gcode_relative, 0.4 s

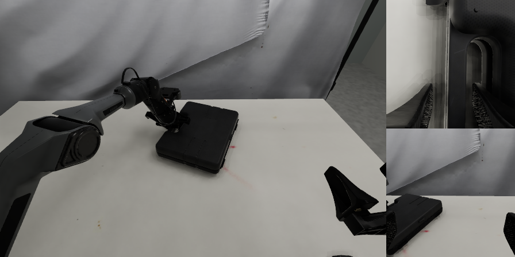R 186 -278 228, 99 13 -3, 13 -99 -8, 100. L 540 64 23, 31 -25 -92, -38 -92 12, 36. Camera 14 -10 489, 74 1 -67, -1 -100 -2

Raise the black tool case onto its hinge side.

T2 G91 G1 X4.7 Y-2.8 Z-11.4 A0.0 B0.0 C0.0 S35.9
